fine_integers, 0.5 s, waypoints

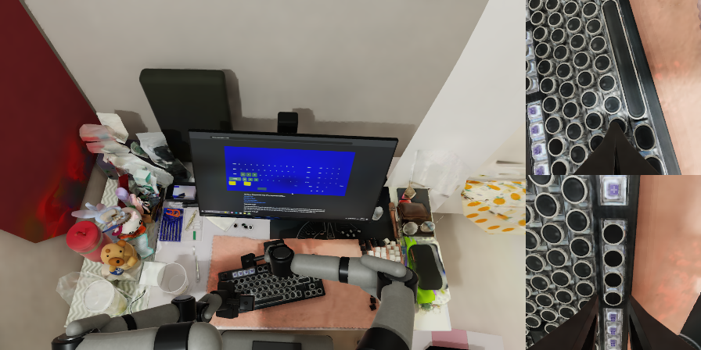R 356 14 59, -1 1 -100, 97 23 0, 24. L 247 114 47, 22 -58 -78, -96 1 -27, 0. Camera 33 25 1241, 49 3 -87, 4 -100 -2
35603,1360,5889,-19453,-24569,-6,2375,24741,11352,4714,18555,-20399,8892,0

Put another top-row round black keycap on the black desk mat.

35615,1193,4397,-19483,-24637,-105,2353,24434,11525,4224,18606,-20384,8671,0
